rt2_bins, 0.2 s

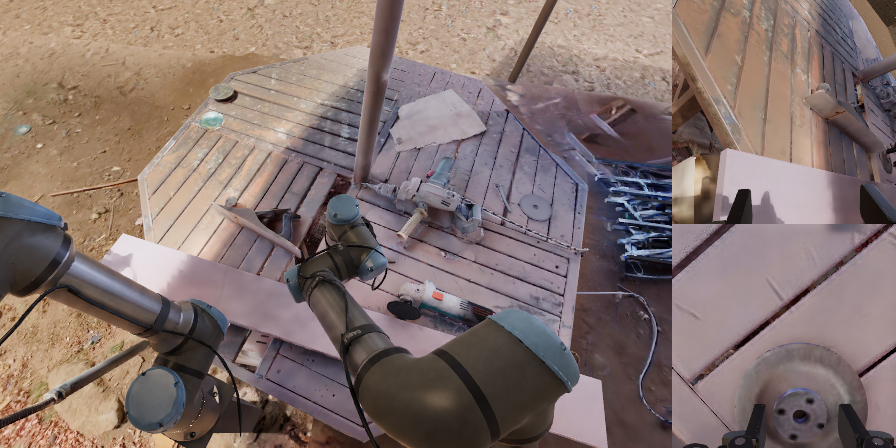R 494 118 30, -1 0 -100, -62 -78 1, 50. L 227 801 189, 66 -51 -55, 6 -69 72, 71. Camera 94 -50 1015, 46 21 -86, 41 -91 0

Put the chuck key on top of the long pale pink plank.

0 135 120 148 123 124 110 107 128 128 128 128 128 128 48
